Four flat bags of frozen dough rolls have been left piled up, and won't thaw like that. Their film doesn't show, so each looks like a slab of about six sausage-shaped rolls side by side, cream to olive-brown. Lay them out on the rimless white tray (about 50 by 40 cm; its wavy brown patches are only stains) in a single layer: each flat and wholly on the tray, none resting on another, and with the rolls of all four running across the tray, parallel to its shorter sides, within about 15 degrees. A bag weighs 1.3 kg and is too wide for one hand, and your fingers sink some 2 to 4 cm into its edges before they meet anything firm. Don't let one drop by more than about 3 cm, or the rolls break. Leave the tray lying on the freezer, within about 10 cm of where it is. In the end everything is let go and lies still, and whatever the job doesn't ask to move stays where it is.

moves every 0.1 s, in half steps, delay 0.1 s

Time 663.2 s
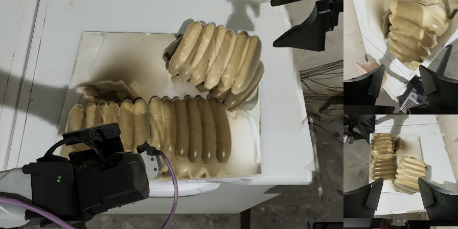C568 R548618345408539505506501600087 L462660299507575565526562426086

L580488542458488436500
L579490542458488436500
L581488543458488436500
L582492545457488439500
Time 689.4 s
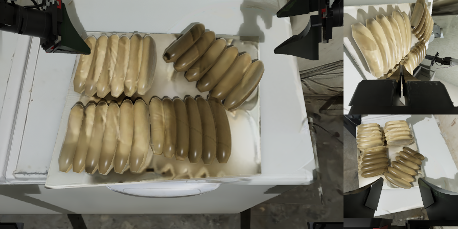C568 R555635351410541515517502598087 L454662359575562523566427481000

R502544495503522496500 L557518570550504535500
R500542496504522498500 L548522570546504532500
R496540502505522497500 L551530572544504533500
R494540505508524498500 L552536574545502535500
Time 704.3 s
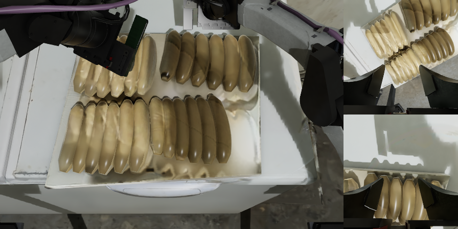C568 R526676389495579561600503505087 L472633338527583548587500451086

R496438502511502499500
R497440506513502500500
R496438509514502502500
R496440509514502502500
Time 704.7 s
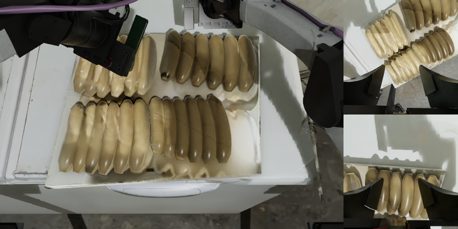C568 R526672386495580559600502505087 L472633338527583548587500451086

R497446506513502500500
R498460505511502499500
R498470505510502497500
R499476507508502498500
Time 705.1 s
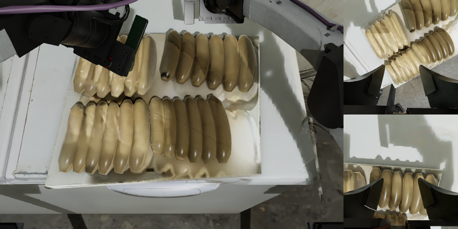C568 R526668387494579561600503506087 L472633338527583548587500451086

R499476507510504497500
R498474510511504499500
R497472511511504499500
R498474513511504499500
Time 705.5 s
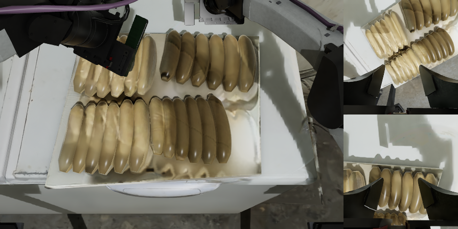C568 R526668386495580560600502506087 L472633338527583548587500451086

R500474513511504499500
R500478513509504500500
R500482513507502501500
R499490512505502502500
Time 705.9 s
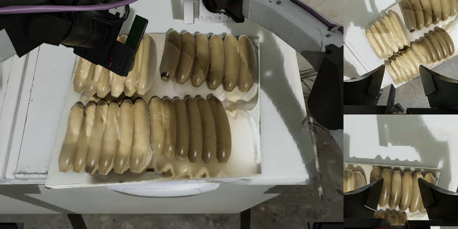C568 R526666386496578562600501505087 L472633338527583548587500451086

R497492511
R496492509
R495494507
R497500504
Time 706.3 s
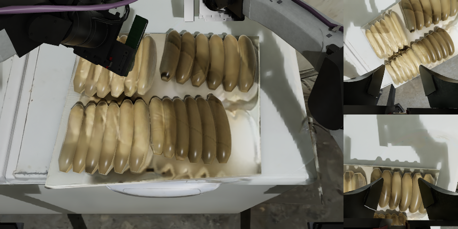C568 R526665387497577564600501504087 L472633338527583548587500451086

hold
hold
hold
hold
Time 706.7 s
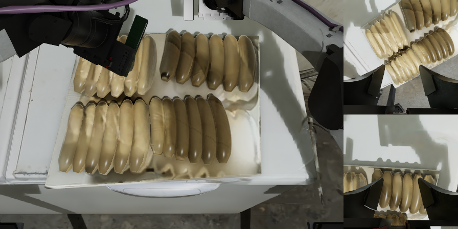C568 R526664387496576564600502504087 L472633338527583548587500451086

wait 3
R502504499
hold
R501526520
R501548540
R499562546
R510618528490498494500
R520658508481498490500
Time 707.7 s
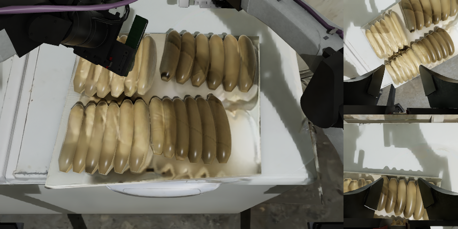C568 R522660394493571570600506504087 L472633338527583548587500451086

R517638498481498490500
R511630494485496492500
R507624492488496495500
R506606486491496496500
